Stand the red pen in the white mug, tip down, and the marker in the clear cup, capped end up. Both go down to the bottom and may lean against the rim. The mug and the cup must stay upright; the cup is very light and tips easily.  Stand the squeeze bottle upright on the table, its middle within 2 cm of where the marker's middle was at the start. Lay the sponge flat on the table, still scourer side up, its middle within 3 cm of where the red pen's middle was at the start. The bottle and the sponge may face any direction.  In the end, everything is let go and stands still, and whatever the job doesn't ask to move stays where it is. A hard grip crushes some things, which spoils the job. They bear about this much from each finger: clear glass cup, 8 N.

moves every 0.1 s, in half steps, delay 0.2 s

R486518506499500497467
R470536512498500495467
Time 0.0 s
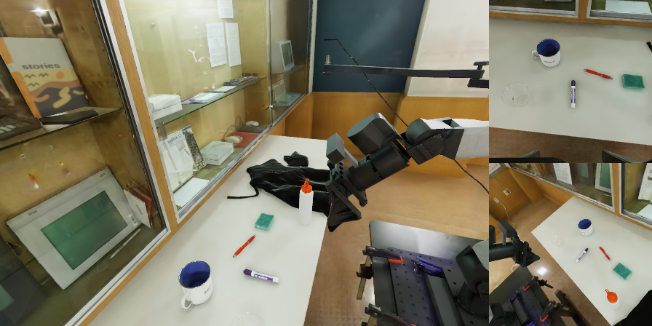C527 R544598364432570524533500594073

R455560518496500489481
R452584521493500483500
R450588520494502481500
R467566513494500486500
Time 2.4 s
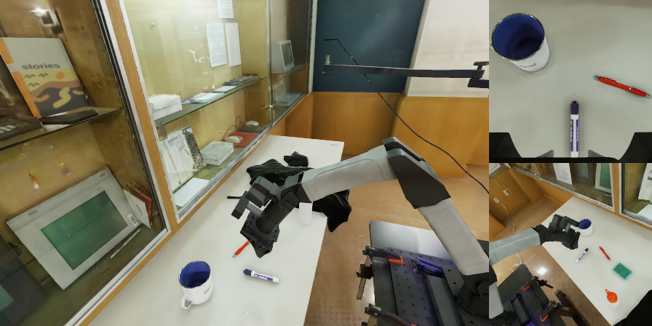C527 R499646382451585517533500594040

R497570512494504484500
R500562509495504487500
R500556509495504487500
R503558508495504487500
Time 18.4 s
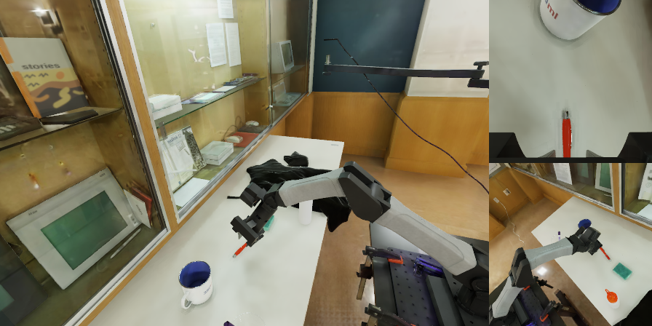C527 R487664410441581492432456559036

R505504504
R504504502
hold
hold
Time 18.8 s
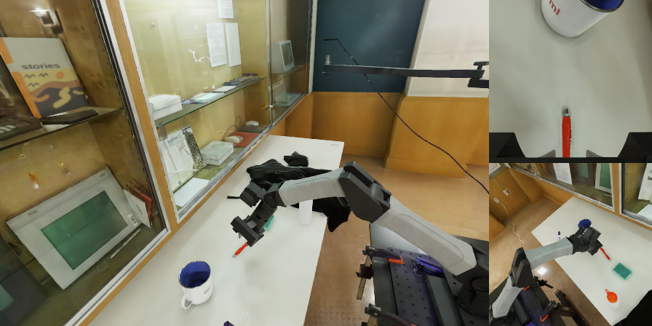C527 R487664411442581493431456557036

hold
R493518497
R484532492
R478540491
R474536494
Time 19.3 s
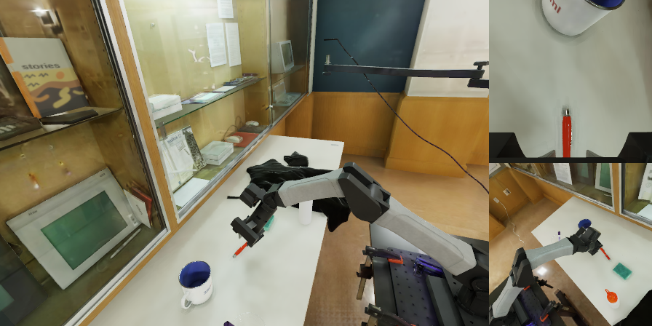C527 R487666411443582493431456557036

R472524493
R473514491
R479512492
R484514492
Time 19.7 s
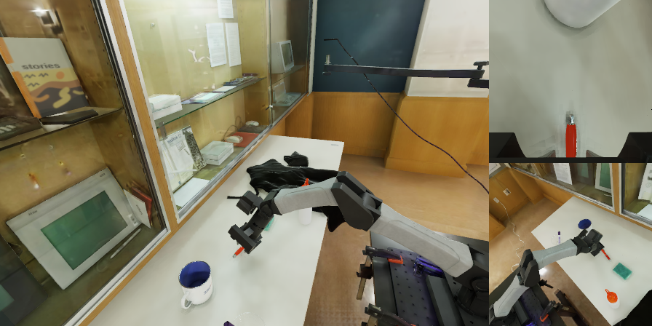C527 R484673411443582493430456557036

R488518492
R488518492
R491520491
R494518488
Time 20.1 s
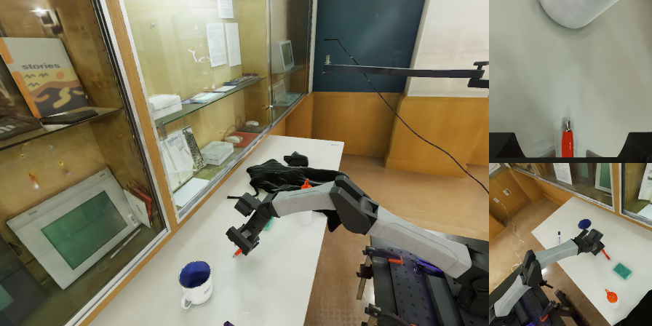C527 R482674412442581494431455557036

R497518488
R497520488
R497520488
R497520488
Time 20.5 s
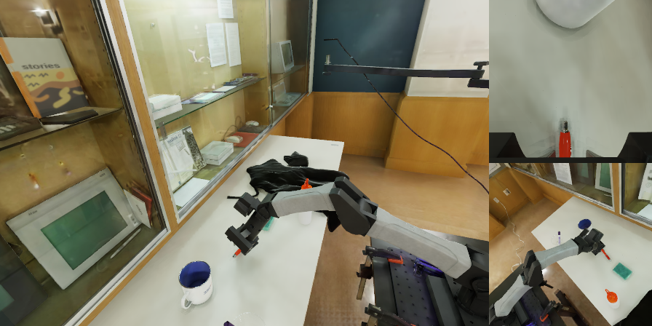C527 R481674412442581494431455557036

R499518488
R499518488
R499518488496500498469
R499518488496500498469
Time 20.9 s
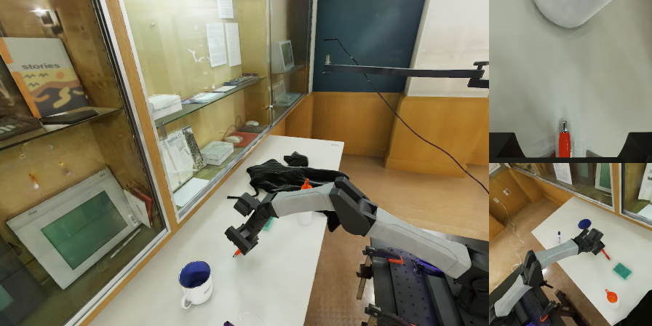C527 R481674412442581495432455558036

R498512490498500499484
R499506493
R501506494
R501506494
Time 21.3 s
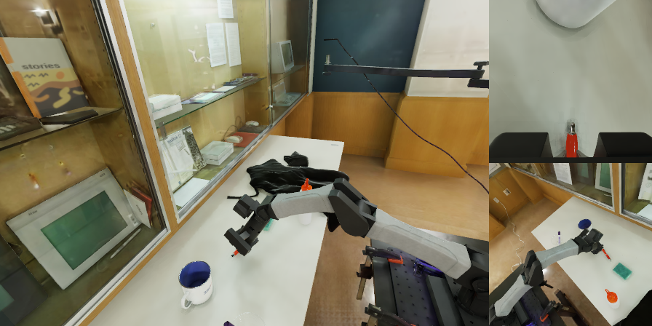C527 R481675411442582494432456558010

R498496495
R495486497499498502491
R488464501502498505491
R485444504505498509491
R485416499497504516491
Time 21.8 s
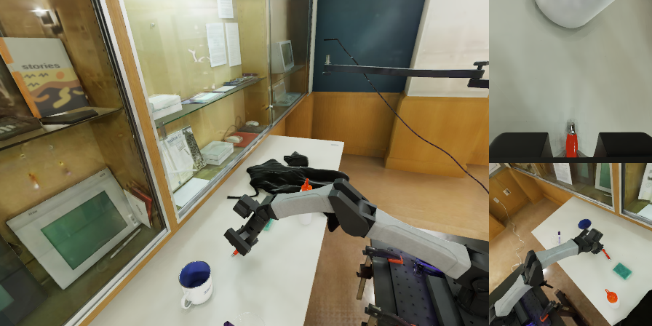C527 R481675411442582495432456558010

R485388495490510524491
R481362484480516532491
R473336473473520538491
R472344484480516532491
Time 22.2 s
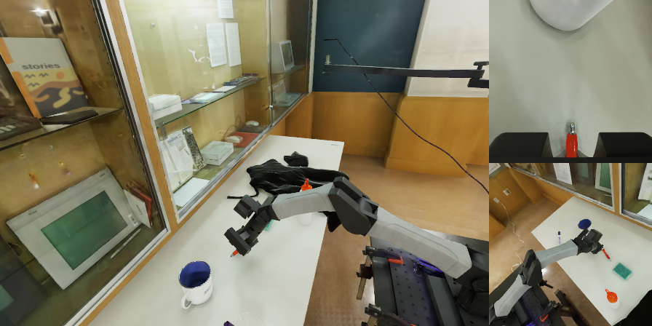C527 R481674410438578494436455563010

R467340477477518533491
R461344470474520534491
R458346458469522536491
R453342450466524539491
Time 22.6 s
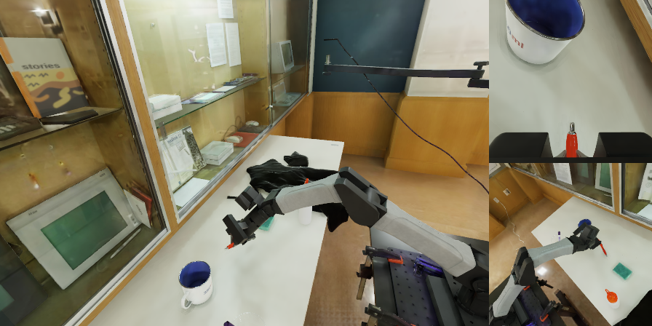C527 R475662406427568493450454573010

R470362465473518529491
R470362465471518528491
R464356465471522533491
R457348461467526535491
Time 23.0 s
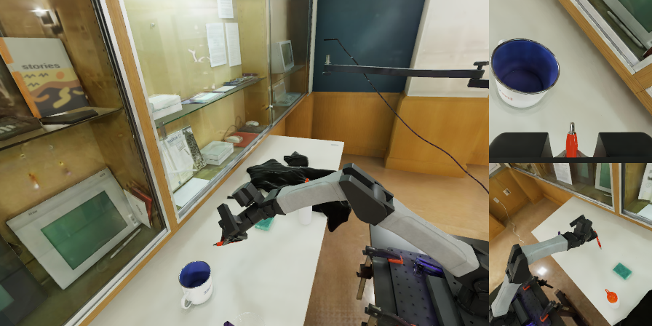C527 R468652399418557491463459584010

R456342454465526536491
R471360468475520528491
R474368472475522528491
R468372474474526530491
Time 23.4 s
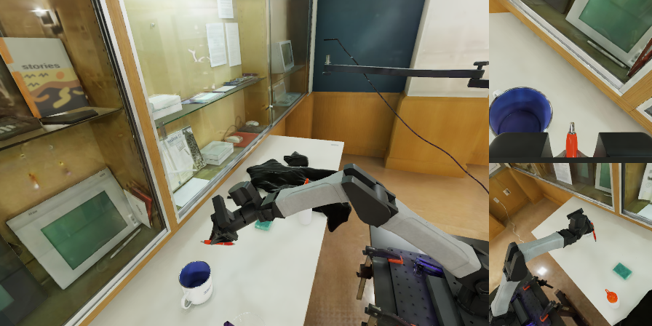C527 R459642390410543492477469592010

R461378470468530533491
R458384464466530533491
R473402473474524525491
R477422480476522522491
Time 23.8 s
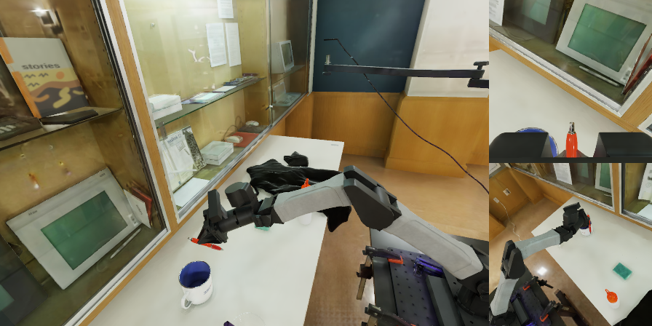C527 R451633383404529497491479597010

R476430490479522521491
R476442495480522519491
R479450503482520518491
R485454508489516514491
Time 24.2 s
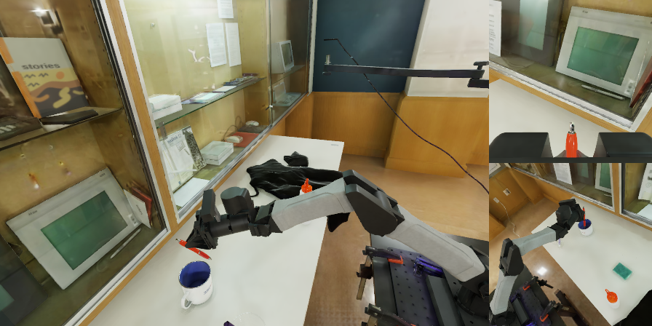C527 R446629377402520502500489599010

R488456507491512514491
R487450509493512514491
R485448508493512514491
R484450506493510514491
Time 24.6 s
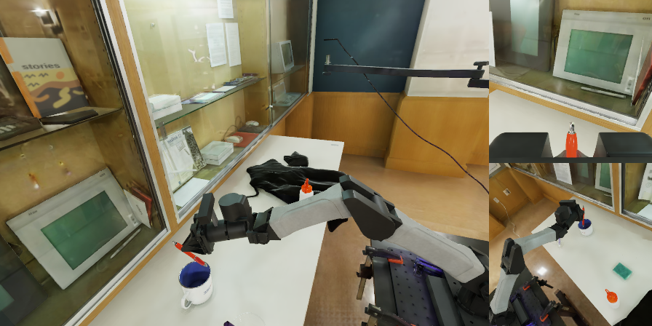C527 R444630375402517506505495600010

R484450506495510515491
R484450506496510513491
R489450508497508512491
R494448513497508510491
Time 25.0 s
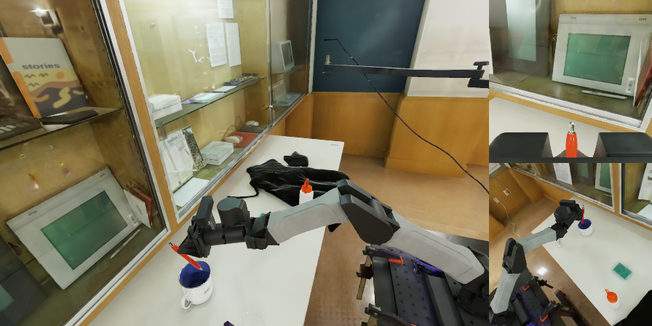C527 R442631373401515508508499600010

R497444516499506511491
R496444518499506511491
R496444518502506510491
R498446519502504510491
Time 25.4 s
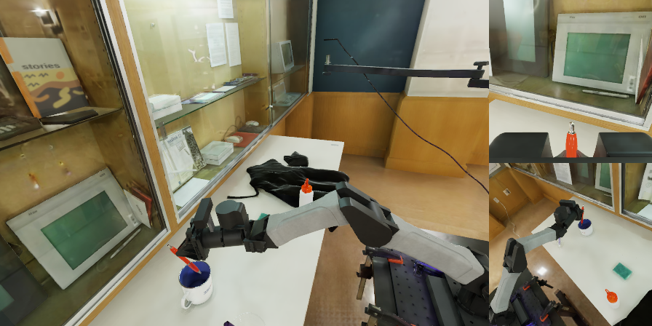C527 R441631372401514509509500600010

R498452517501504507491
R499462511501502507491
R499464506
R502472505
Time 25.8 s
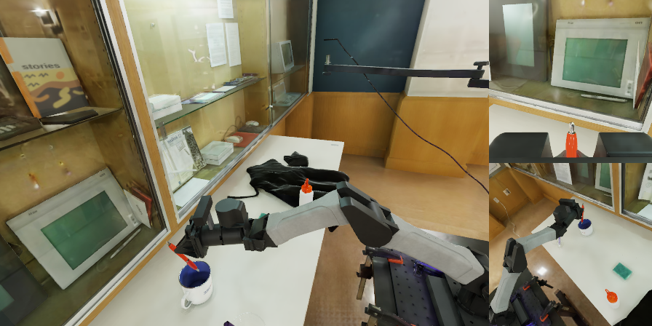C527 R440628373401512510510500599010

R502472505
R502474505
R500474504
R501476503
R502476505
R502478505
R501486503
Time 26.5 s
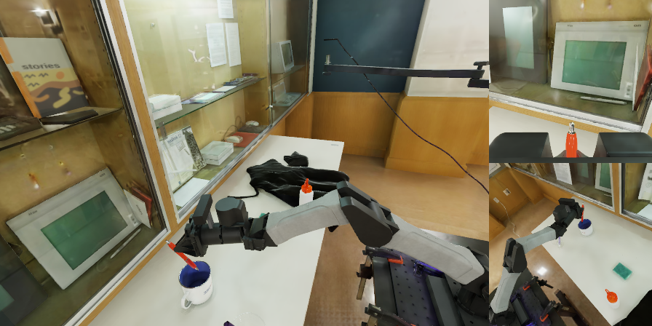C527 R440627373401511510510500599010

hold
R501510498
R501512498
R501512498
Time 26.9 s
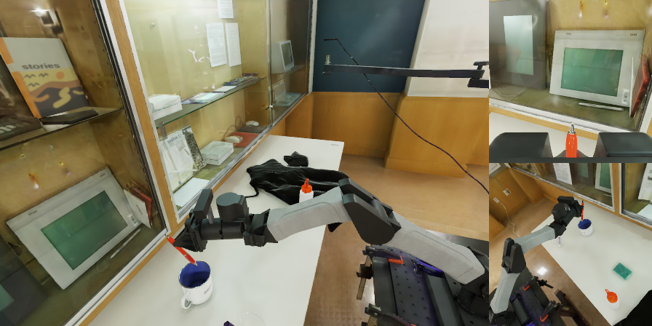C527 R440623374401509511511500599010

R501512498
R501512498
R501512498
R501512498
R501512498
R504534497
R506554496
R511590496499500497491
R513618495
R512618494497500492491
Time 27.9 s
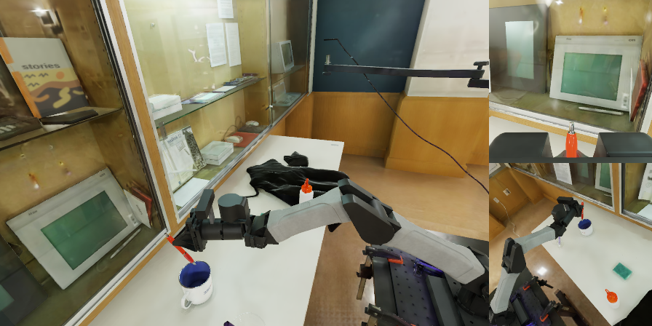C527 R440623374401503511511499599010

R512640494495500487491
R512656494494500484491
R511642496495500482491
R512638494495500482491
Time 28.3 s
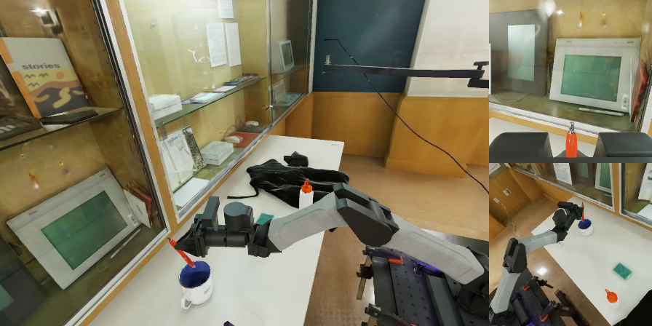C527 R441629374401499511511499599010

R511626496496500485491
R511618496497500488491
R509618495496500485491
R508610497496500485491
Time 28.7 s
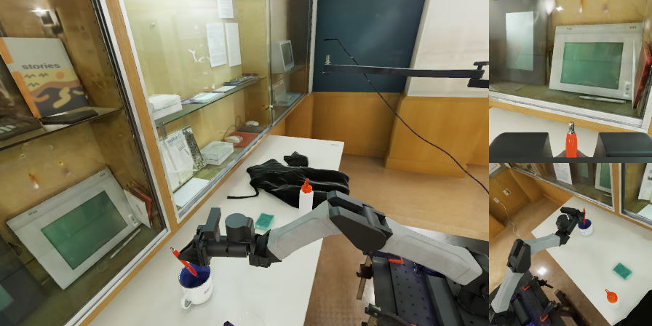C527 R441638373401500511511499599010

R505596498497500488491
R504576497498500490491
R501560498499500493491
R501548498
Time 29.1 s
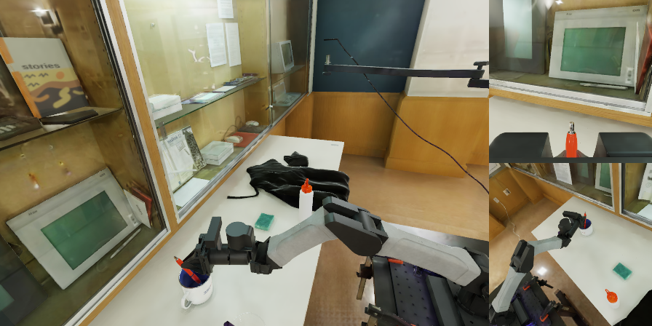C527 R442646373401505511511500599010

R501546498
R501546498
R501548498498500495491
R501544498498500495523
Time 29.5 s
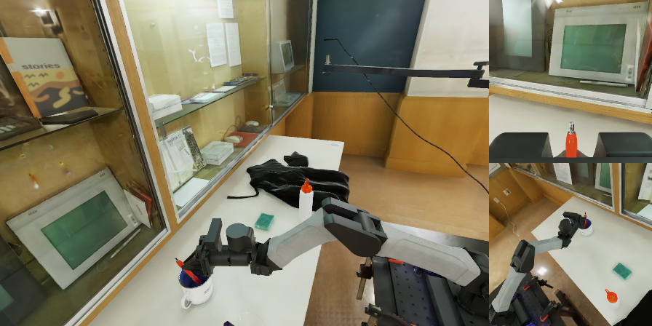C527 R442647373401504511511500599010

R501530498500500496523
R498508499500500500520
R497492501
R498490499
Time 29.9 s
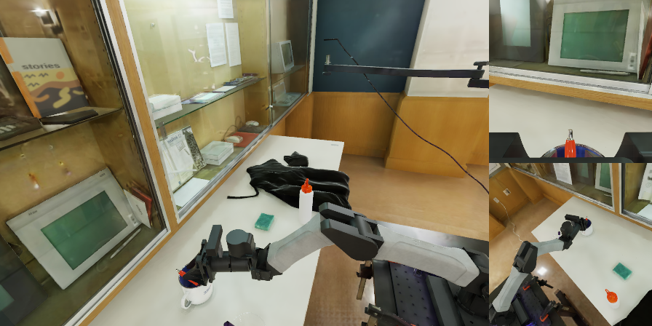C527 R443653373401508511511500599034

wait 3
R497476501501500503500
R495454502502500505500
R519428507499504502500
R543406512497508496500
R562402528495512491500
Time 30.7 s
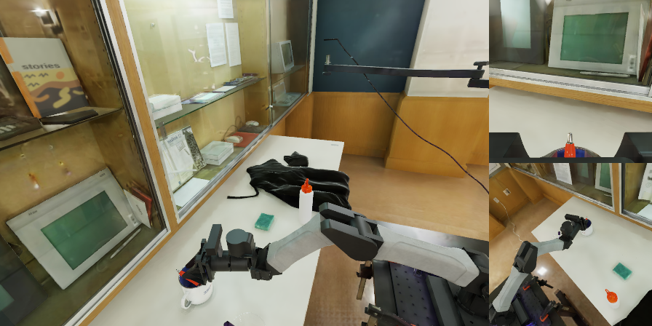C527 R443653373401507511511500599033

R569404547493516492500
R575426561494518490500
R561460552494516490500
R562486550493514488500
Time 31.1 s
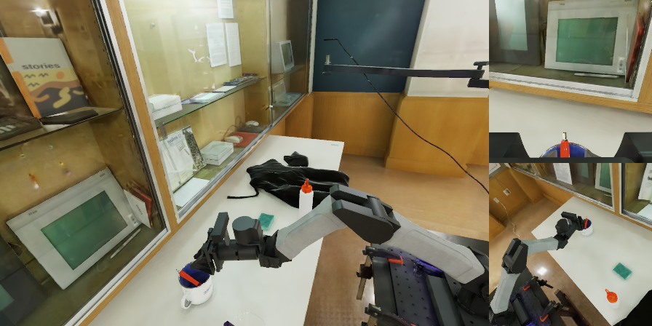C527 R452641377402513516516502599033

R569498547492512485500
R577494553491512482500
R558476546494510490500
R555464547496510494500
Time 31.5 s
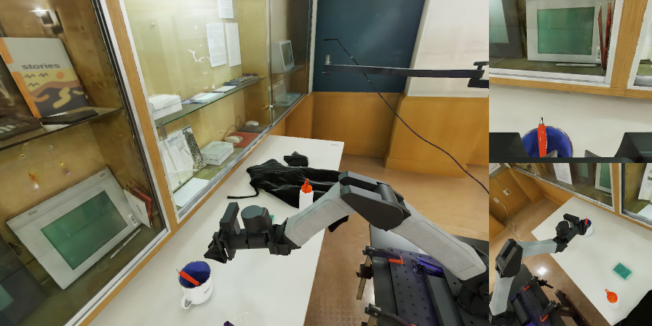C527 R462646385406525522524504597033

R560470545495510493500
R571480550493510488500
R558482541495508491500
R559482544495508491500
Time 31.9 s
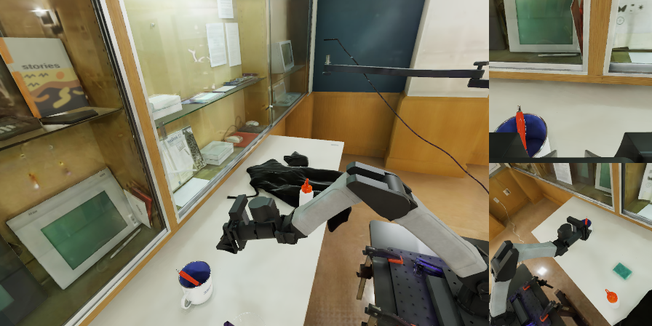C527 R471645394409531528530504595033

R564484542494508488500
R571486546493508488500
R556480536496504494500
R557480539497504492500
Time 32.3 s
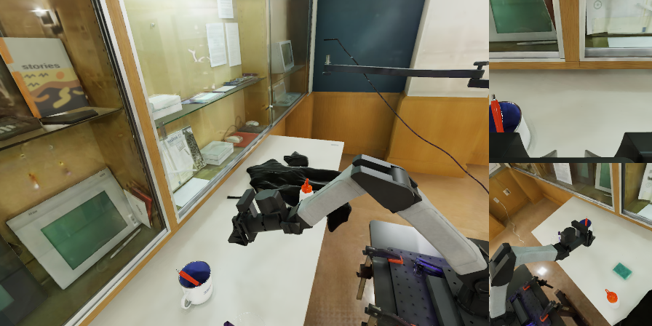C527 R480648402414539533537505593033

R563484535494504488500
R571486541494504486500
R557480534497502492500
R558480537499504493500
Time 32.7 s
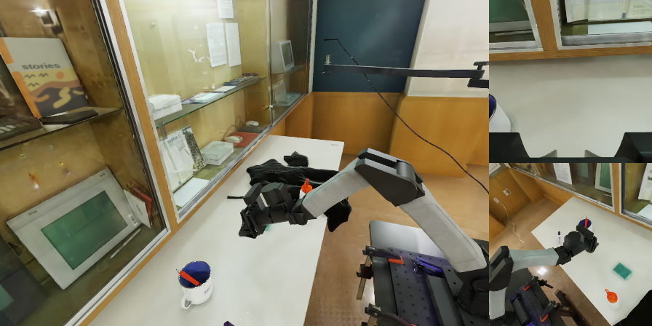C527 R489649410419546536543506590033

R561484534496504489500
R570490539494504486500
R555482533497502492500
R554476540499504493500
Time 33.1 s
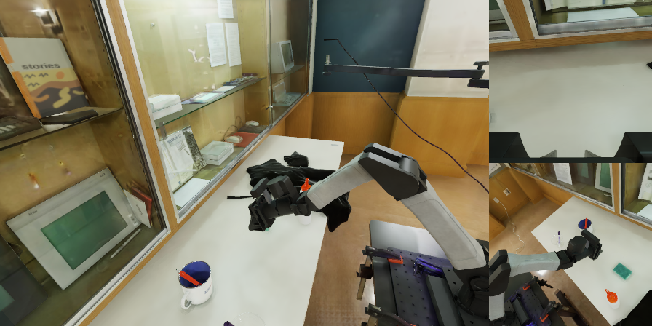C527 R498652418424553538548505587033

R556476540498504490500
R562476546496504489500
R543464543
R535460552504504497500
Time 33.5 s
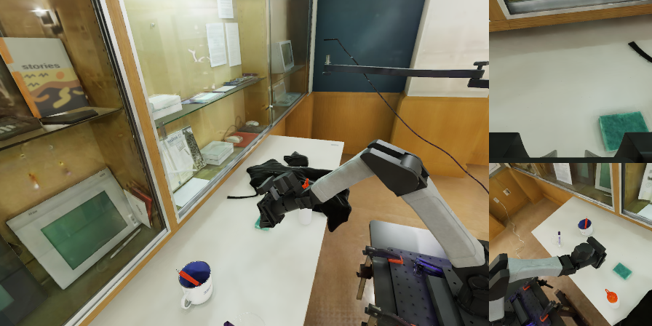C527 R509656424432562539553505584033

R529464550503502495500
R529472550501502494500
R532482549501504494500
R526496533499502493500
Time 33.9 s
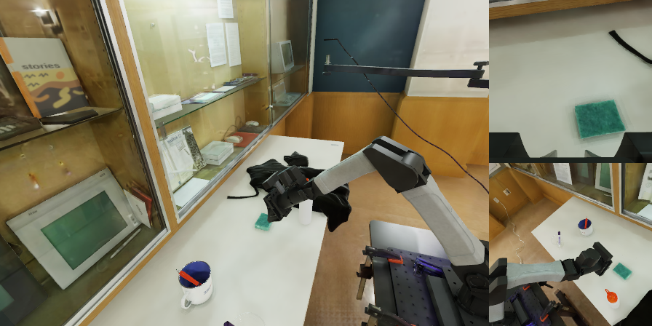C527 R515654432437565542557503582033

R517512524497502492500
R509524518495500491500
R507528517495502491500
R512526517495502491500
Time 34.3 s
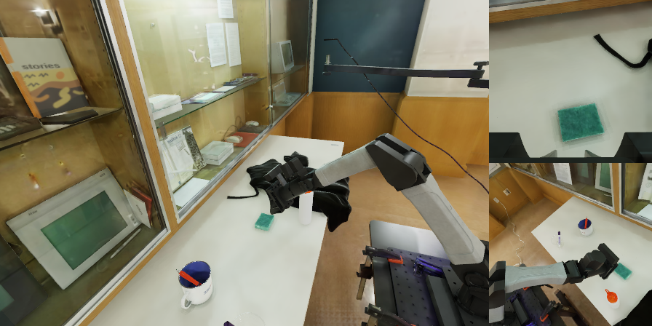C527 R517653438439566543559502581033

R512520517497504492500
R511518519499504493500
R511518519499504493500
R514520518497504492500
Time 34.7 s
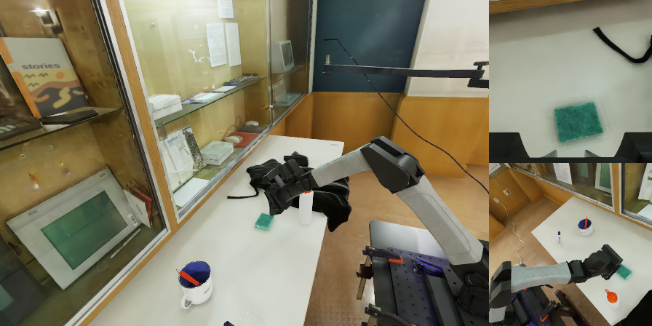C527 R517655440441569543560502580033

R514518513497502492500
R514512509498502495500
R511508505
R510508503
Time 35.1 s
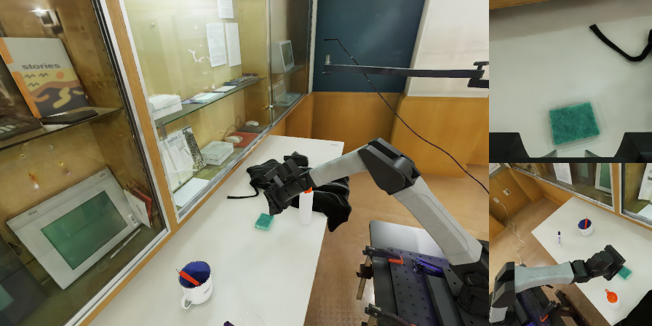C527 R517657441443570543561501579033

R509508504
R509508504
R509506504
R508506502
R504504502
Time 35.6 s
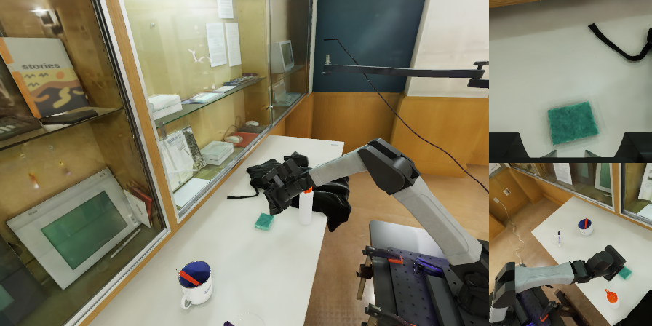C527 R518657442444571543561501579033

hold
hold
hold
hold
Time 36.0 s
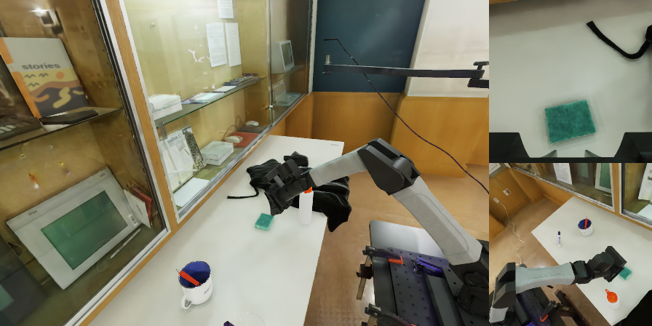C527 R518658442444571543562501579033

hold
R486512511
R472524522
R462540528
R460548527
R465548521
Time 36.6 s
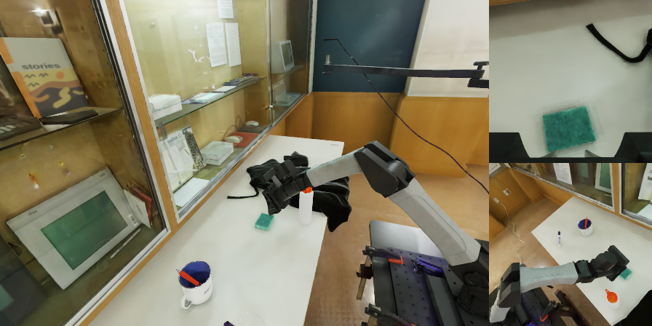C527 R515661446444571543562500579033

R471540515
R479530507
R483522503
R487518498
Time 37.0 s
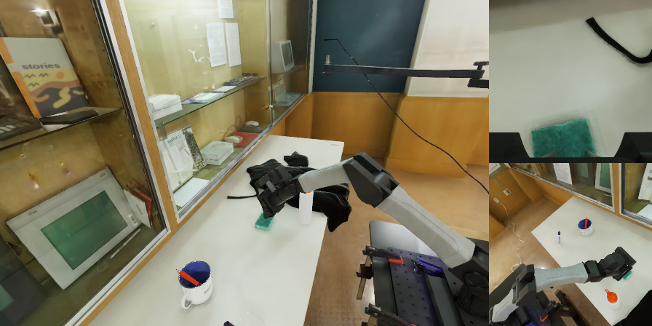C527 R511669450445571543562500579033

R491518496
R491512496
R491508496
R490502497
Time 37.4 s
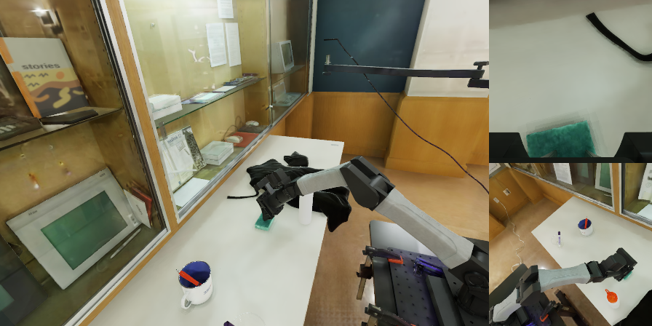C527 R511672450445572543562500579033

R488500497
R491500496
R491500496
R493502497
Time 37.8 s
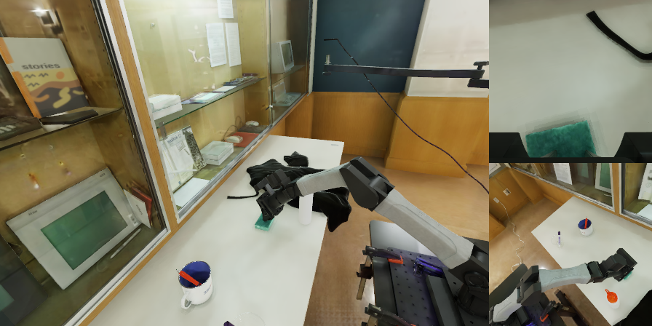C527 R511672451445572543562500579033

R495502496
R488502483
R480502473
R468504451
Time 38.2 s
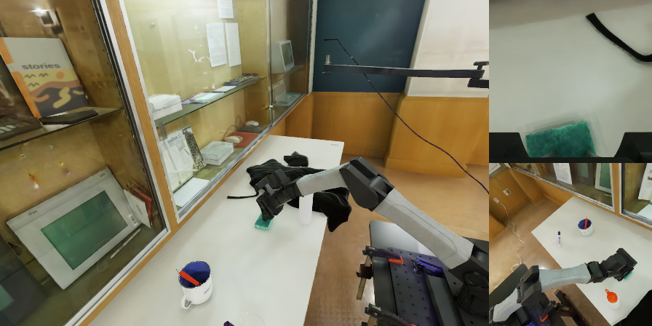C527 R510672451445571544562500579033

R464506436
R464508427
R467502426
R467496426
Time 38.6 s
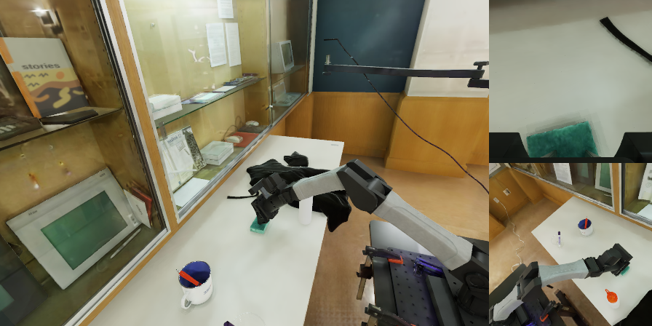C527 R503673444444570544561499579033

R467492422495502497500
R463492415494500499500
R460494414494498499500
R461494415494498499500
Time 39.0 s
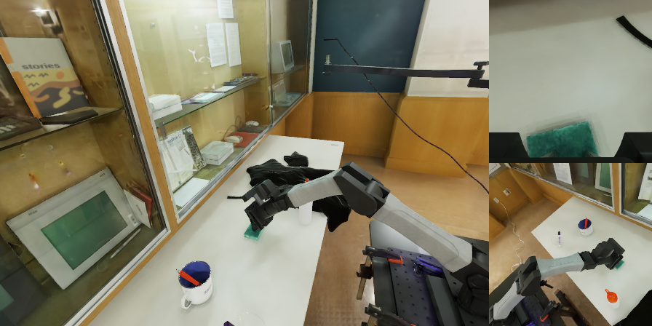C527 R497673436445570546563498578033

R464492418494500499500
R479494439494500499500
R487492449494500499500
R491492455495500497500
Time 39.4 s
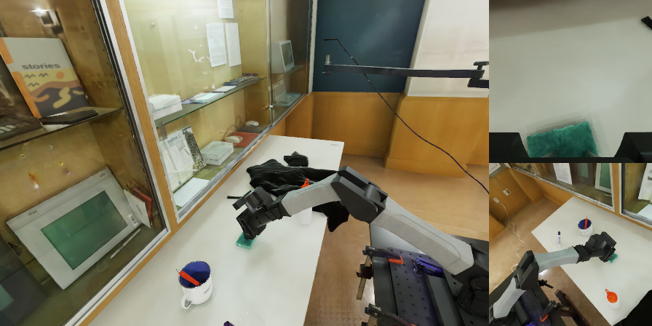C527 R489673425444570545562498579033

R498492468495502497500
R503492475
R506492483
R507492486
